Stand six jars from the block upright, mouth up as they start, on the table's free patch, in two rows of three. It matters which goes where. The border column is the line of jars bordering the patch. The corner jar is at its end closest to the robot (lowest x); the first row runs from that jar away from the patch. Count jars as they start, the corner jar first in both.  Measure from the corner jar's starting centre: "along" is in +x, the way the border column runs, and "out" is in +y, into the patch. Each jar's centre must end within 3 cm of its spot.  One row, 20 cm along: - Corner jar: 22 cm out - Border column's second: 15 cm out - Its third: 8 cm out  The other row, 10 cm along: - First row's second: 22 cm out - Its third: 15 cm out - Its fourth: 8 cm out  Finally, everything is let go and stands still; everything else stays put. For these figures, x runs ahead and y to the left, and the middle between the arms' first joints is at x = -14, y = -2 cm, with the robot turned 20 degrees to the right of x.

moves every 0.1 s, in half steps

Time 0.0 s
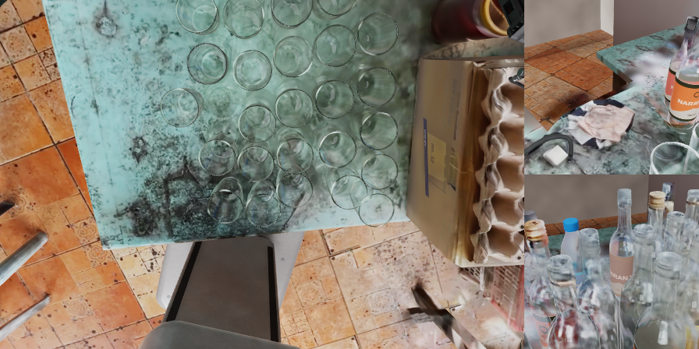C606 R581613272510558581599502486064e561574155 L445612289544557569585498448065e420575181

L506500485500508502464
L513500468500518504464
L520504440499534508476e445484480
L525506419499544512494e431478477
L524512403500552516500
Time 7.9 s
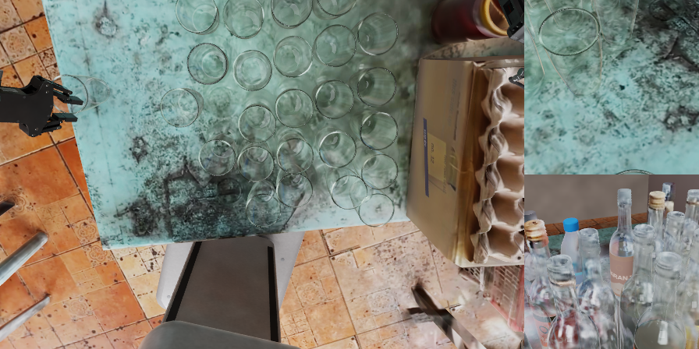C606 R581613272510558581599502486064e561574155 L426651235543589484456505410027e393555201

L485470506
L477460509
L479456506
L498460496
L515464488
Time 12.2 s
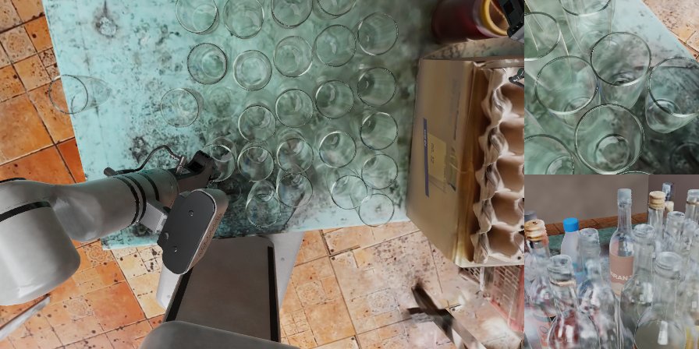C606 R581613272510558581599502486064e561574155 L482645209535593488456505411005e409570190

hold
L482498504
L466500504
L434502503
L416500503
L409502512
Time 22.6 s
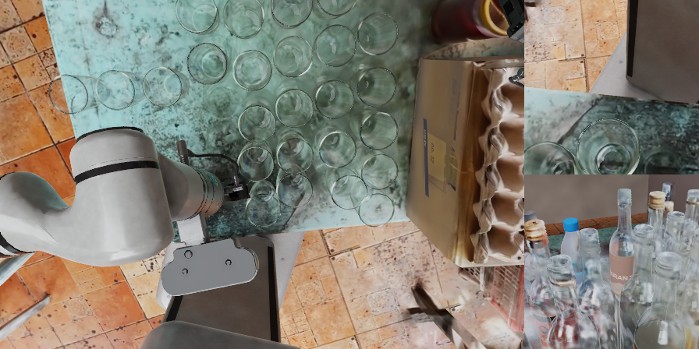C606 R581613272510558581599502486064e561574155 L488639201514593465403506476028e426562217

L527508469
L536520458
L536528458
L524540465
L517544472e516504496
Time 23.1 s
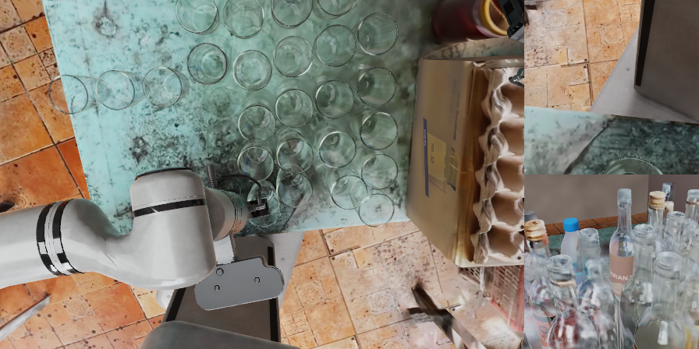C606 R581613272510558581599502486064e561574155 L495646192514593465403506477028e432566213

L506528485e507494507
L505518493500500500490
L504526496502498500489
L501518494500500500475
L501504494498500500480e503496506
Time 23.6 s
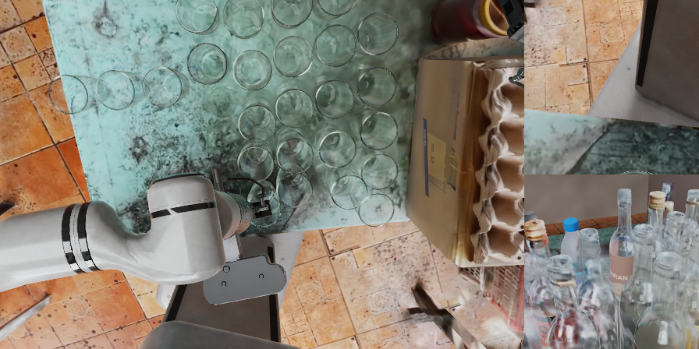C606 R581613272510558581599502486064e561574155 L496652190514592465403506477008e433566213

L500500500500500500491
L500500504502500500495
L500500504500500500495
L500500502500500500495
L500490502
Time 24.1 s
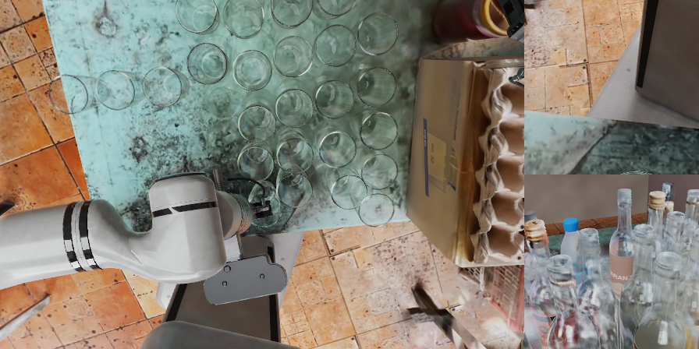C606 R581613272510558581599502486064e561574155 L496651190514592465403506477006e433565214

L500480502
L498466502
L498458502
L498472504e498484522
L498492504e500488516
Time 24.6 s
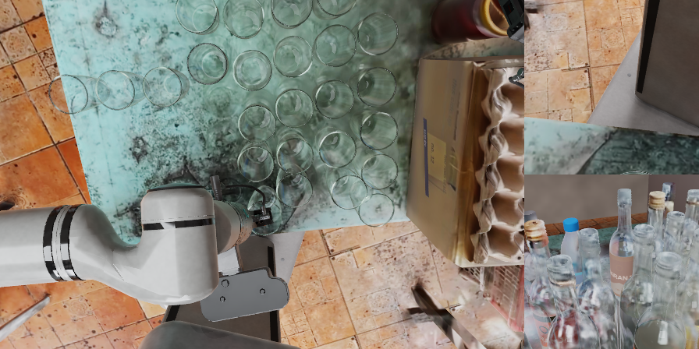C606 R581613272510558581599502486064e561574155 L496645189514592464403506477006e432563217

L498500504
hold
hold
L485500506
L469500511
L438500521
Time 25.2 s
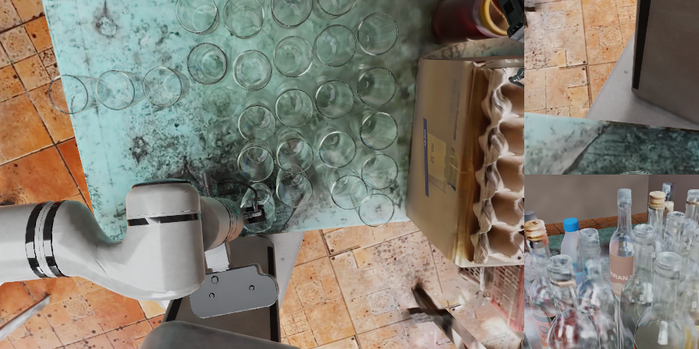C606 R581613272510558581599502486064e561574155 L492644191514592465403506477006e427562217

L418500527
L393502536
L380502541
L370502544
L370502544
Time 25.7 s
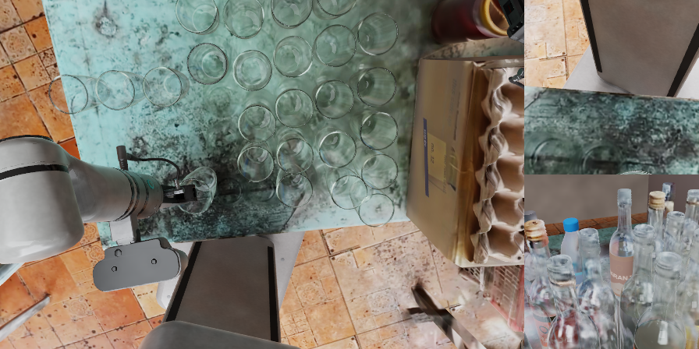C606 R581613272510558581599502486064e561574155 L465645200514592465403507478006e405555215

L372500542
L372500542
L374500540
L377500538500494504495
L397504531
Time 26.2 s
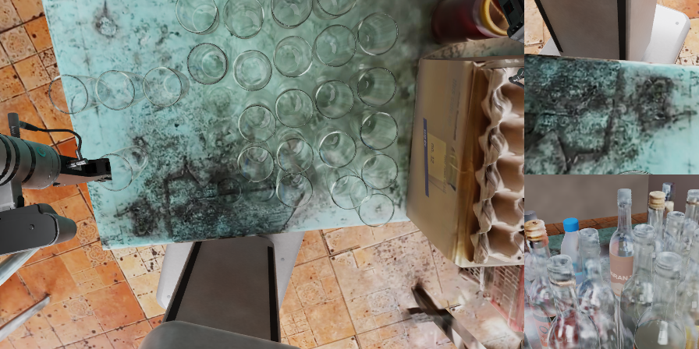C606 R581613272510558581599502486064e561574155 L435645210514593465403506478006e389544209

L413510528
L442512518
L459514513
L479516506e503514492
L487520506
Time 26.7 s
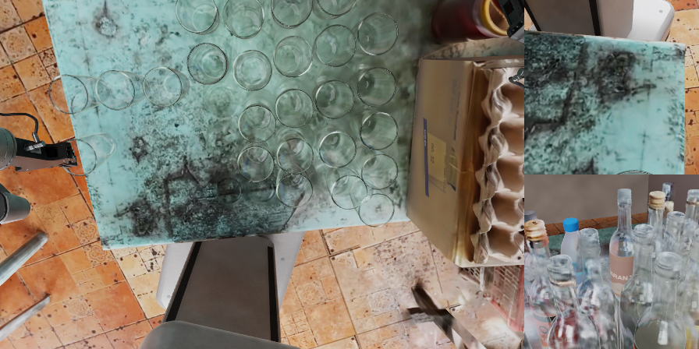C606 R581613272510558581599502486064e561574155 L423649214513593466403505476006e387543207

L498520498
L500518498
L502510498
hold
hold
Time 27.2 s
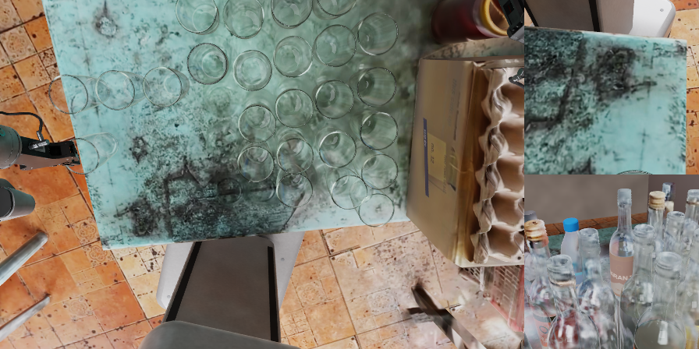C606 R581613272510558581599502486064e561574155 L423651214514593465403505476006e388545206

hold
L500500500500502500524
L500498500500502500524
L499482506500500500519
L493464513
L494456519
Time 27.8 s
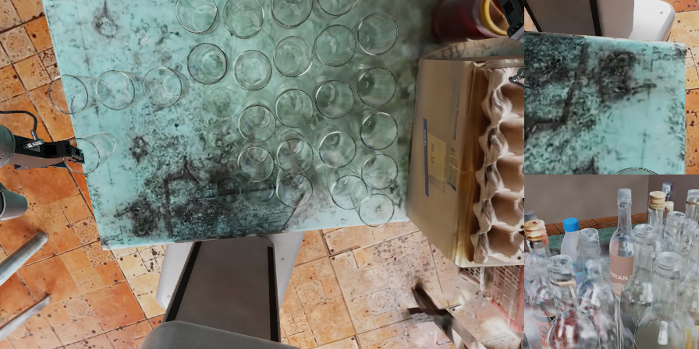C606 R581613272510558581599502486064e561574155 L423647215514593465403506476029e387543207

L496456519
L525460511
L549464507500496500500
L588470496500496498500
L612476490500494500500
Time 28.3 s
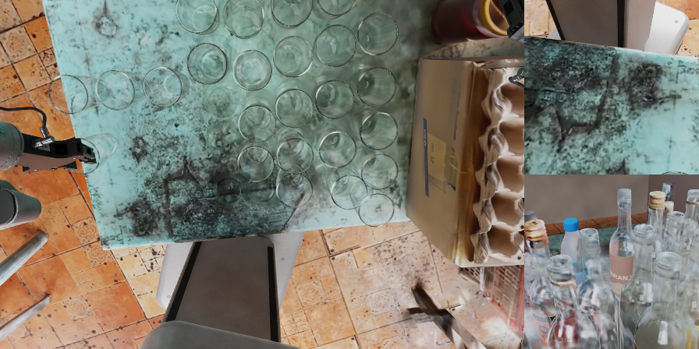C606 R581613272510558581599502486064e561574155 L435638216515593465404505471029e389541211

L633484483500496498500
L635492481502496498500
L637496479502494498500e576552528
L637498479500494498500e585554525
L638504477500494498500
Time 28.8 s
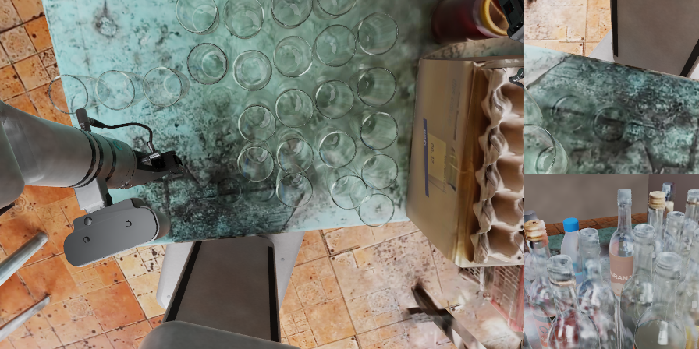C606 R581613272510558581599502486064e561574155 L469637212518593467407505464029e406551219

L638506477500494498500
L628508476
L616508479502498498500
L585506483
L559504485
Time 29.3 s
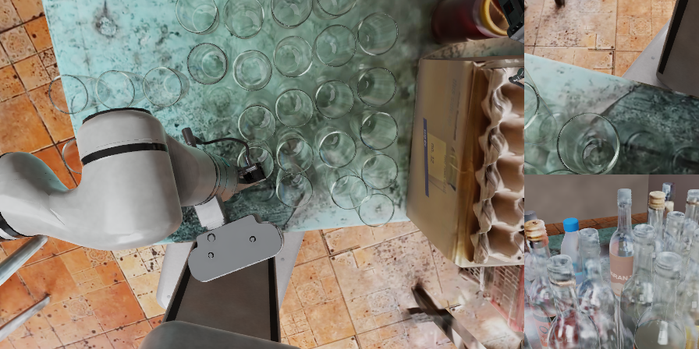C606 R581613272510558581599502486064e561574155 L496639207520593468408506460029e428557223

L526504495
L510502497
hold
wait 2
L517504490
L538508480
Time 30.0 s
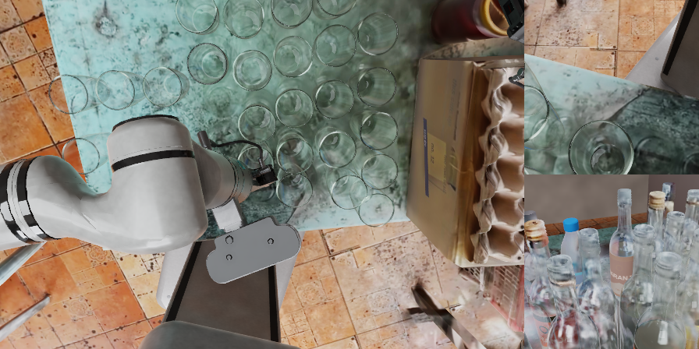C606 R581613272510558581599502486064e561574155 L500640206519593468408505460029e432558222

L551518468
L551528466
L537538470
L525542475
L510528485e514496502
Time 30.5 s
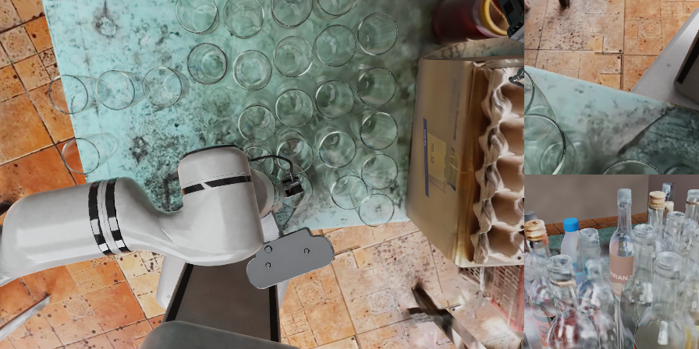C606 R581613272510558581599502486064e561574155 L509648199519593468408505461029e442561219

L509520487498498500489e509492507
L508524495500498500489
L502518498500500500475
L503504494500500498481
L500500500500498500491
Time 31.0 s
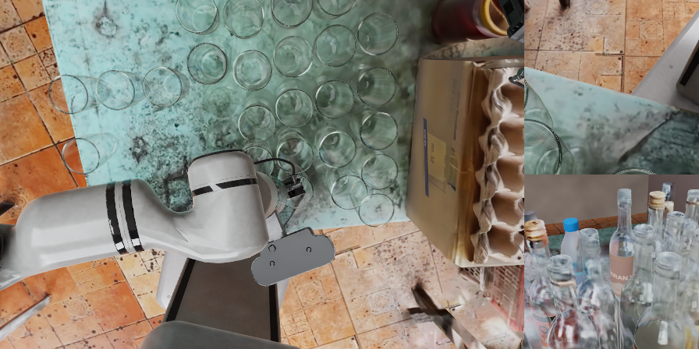C606 R581613272510558581599502486064e561574155 L510652197520593468409506460007e443561219

L500500500500500500494
L500500502500500500494
L500500502500500500494
L500490502
L500480502
L502464502
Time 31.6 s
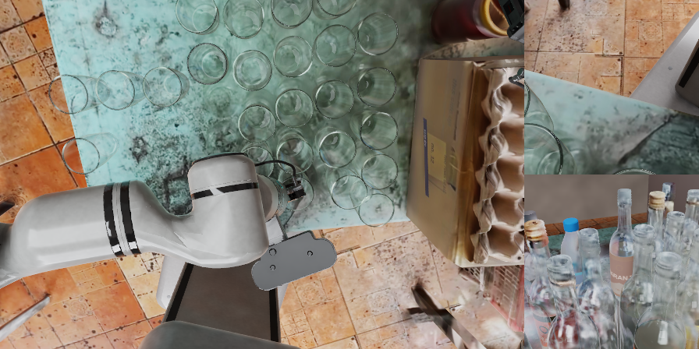C606 R581613272510558581599502486064e561574155 L510649197519593468409505460007e443560220

L500458504e493472529
L500472504e497478525
L499490508
L498498504
hold
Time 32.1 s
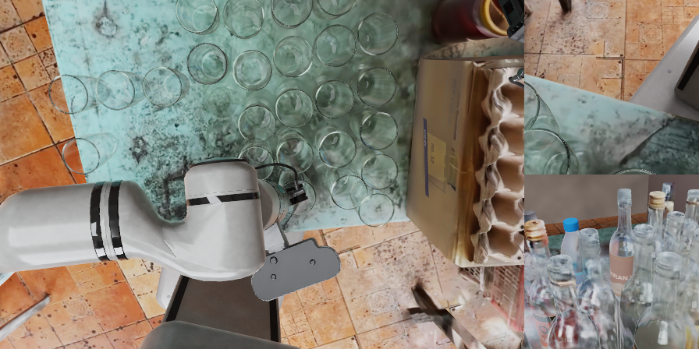C606 R581613272510558581599502486064e561574155 L510645197520593468409506460007e441557223

hold
L485500492
L472500481
L449502473
L435500473
L426502482
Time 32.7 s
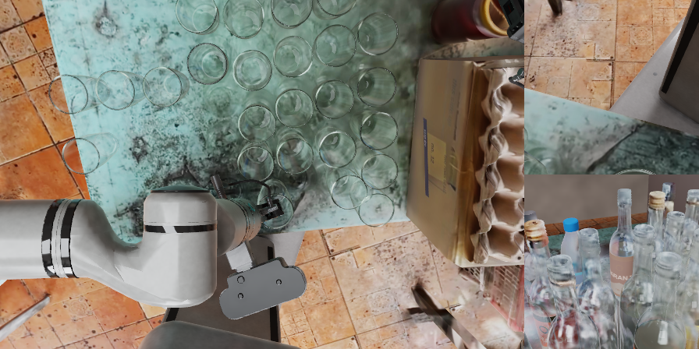C606 R581613272510558581599502486064e561574155 L499644191520593468408506461007e431558222

L427502492
L420502509
L415502517
L401502535500486502494
L390500542500476502494
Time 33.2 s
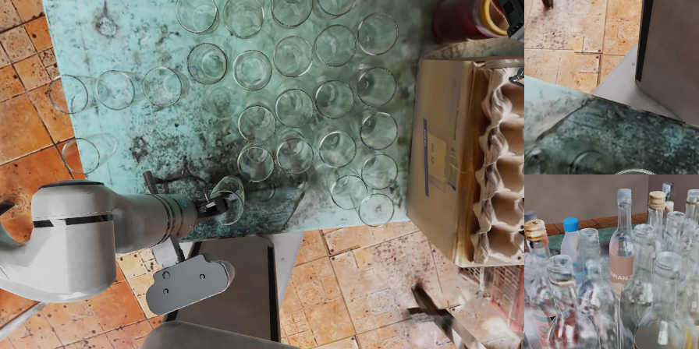C606 R581613272510558581599502486064e561574155 L479644195522593469410506456007e410554219

L393502548500458502494
L407502546500444500494
L416502541500438500494
L418502537498438502494
L423506535498448502494
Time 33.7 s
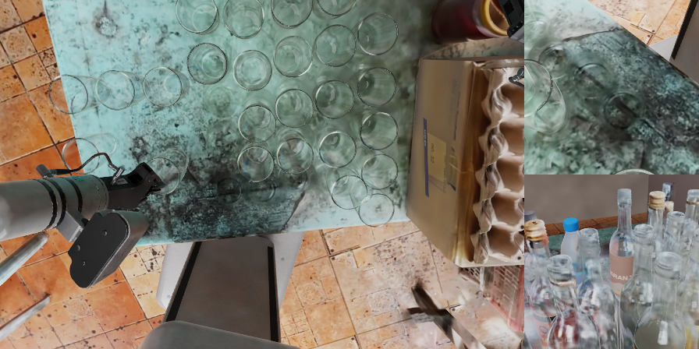C606 R581613272510558581599502486064e561574155 L457645206533592482440506420007e387545204

L427508534500456500494
L443514528500472500494
L456516519500484502494
L475516515500492500494e498506484
L483520510
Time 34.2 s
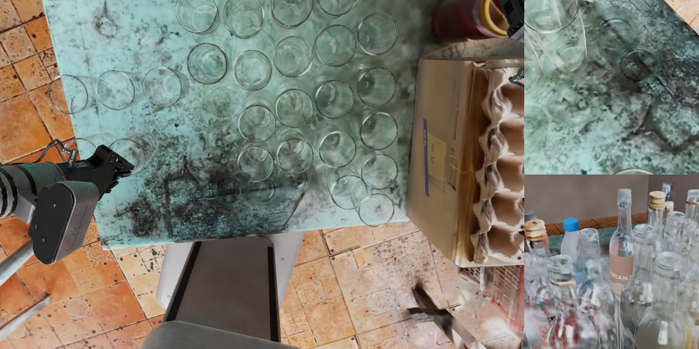C606 R581613272510558581599502486064e561574155 L446649212536593488455506411007e381542196

L494520503
L504518500
L504510500
L504502500
hold
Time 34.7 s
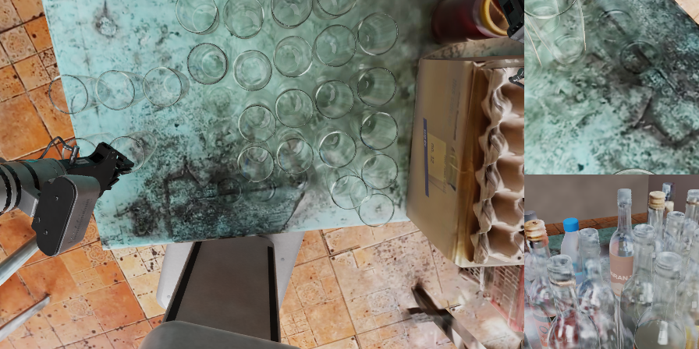C606 R581613272510558581599502486064e561574155 L445652212536593488456505410007e382544195

hold
L502498500500500500523
L502498500500500500523
L494482503500502500518
L485464506
L483456508
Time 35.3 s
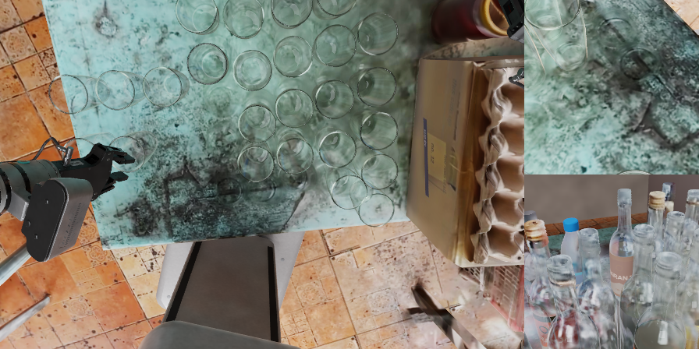C606 R581613272510558581599502486064e561574155 L445647212536592488455506411028e381541196

L487458506
L518464496500500500500
L544468493500502498500
L589472484497508494500
L618478479497510494500
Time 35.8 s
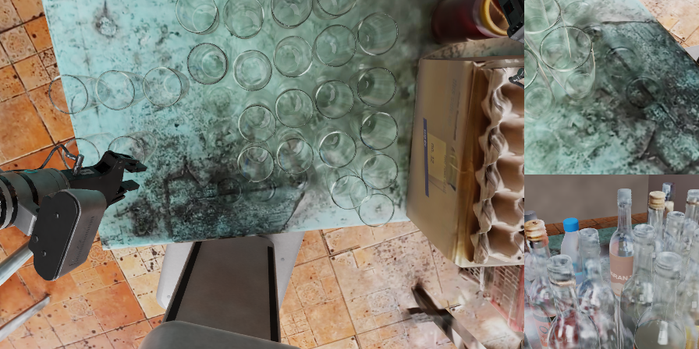C606 R581613272510558581599502486064e561574155 L456638210537592486455505411028e383541200

L640482475497514490500
L642490474497514490500
L644496472495514490500e597578538
L644498470495514489500e606572531
L646500470495512489500
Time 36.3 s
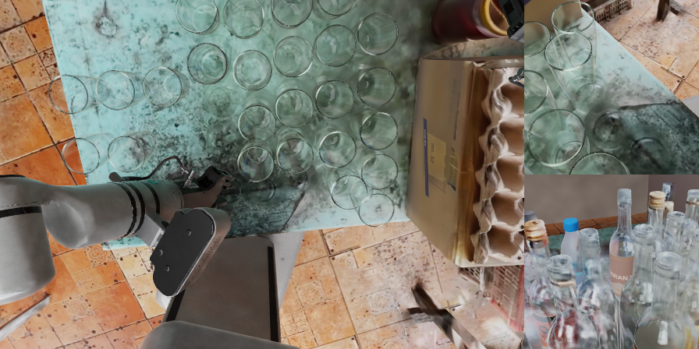C606 R581613272510558581599502486064e561574155 L491637204543588478446505416028e404557211

L646504470495512490500
L635506469495510492500
L625506468497508492500
L590504476498506496500
L563502483
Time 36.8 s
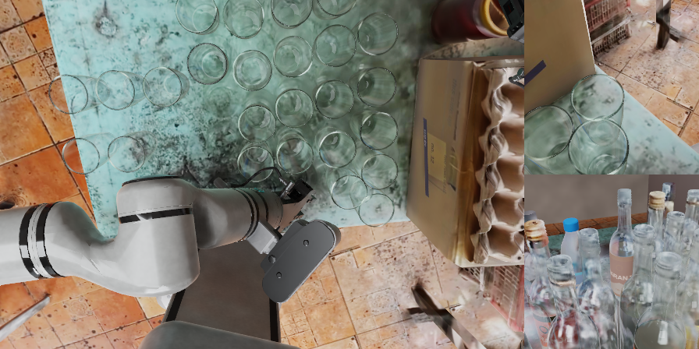C606 R581613272510558581599502486064e561574155 L519639198545585473441505419028e429564215

L529502493
L512500497
hold
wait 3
L516506502
L534512502
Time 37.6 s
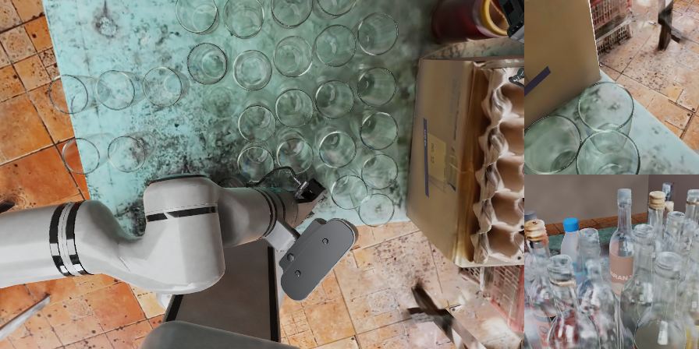C606 R581613272510558581599502486064e561574155 L523640198545585473441505419028e434564215

L550522497
L555530492
L545536485e549492503
L536536482e539490504
L517524490
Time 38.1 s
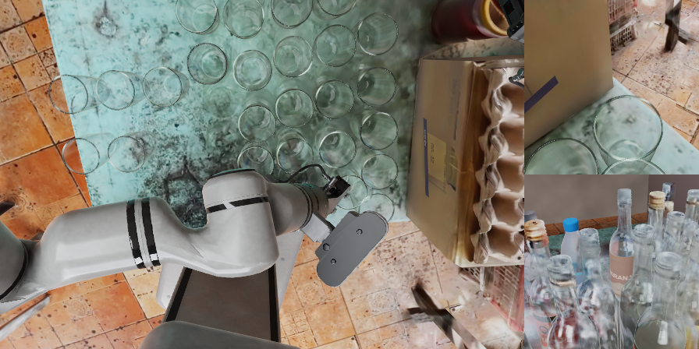C606 R581613272510558581599502486064e561574155 L533648196545585473441505419028e446564214

L513518491500502498490
L511520491500502498490
L507514493500500500475e513492507
L505504493500500500480e507490511
L500500504502500500491
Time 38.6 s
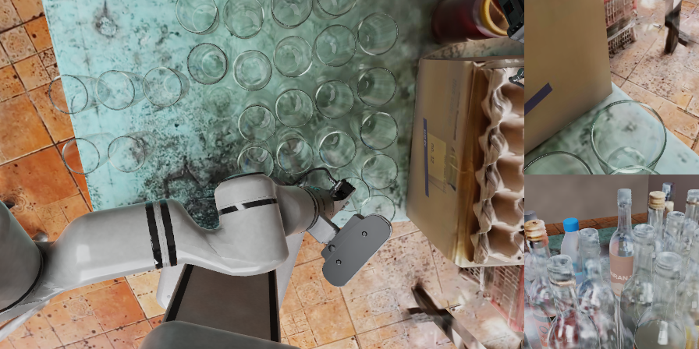C606 R581613272510558581599502486064e561574155 L536651194546585472441505420006e449563214

L496502504500500500495
L496500504500500500495
L496500504500498500495
L498492504
L498482502
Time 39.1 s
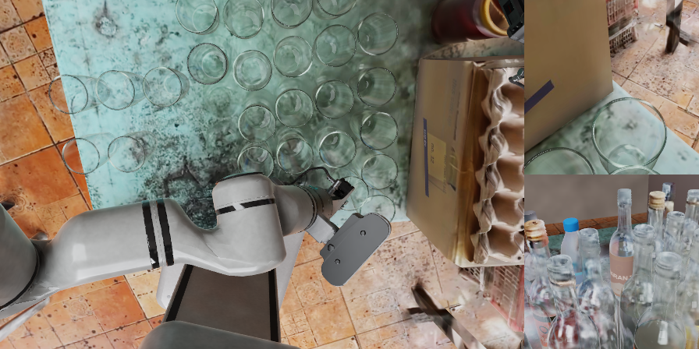C606 R581613272510558581599502486064e561574155 L535650194546585472441505419006e448563215

L498468502
L498458504e496472535
L501472506e499476528
L499492508
L498502504
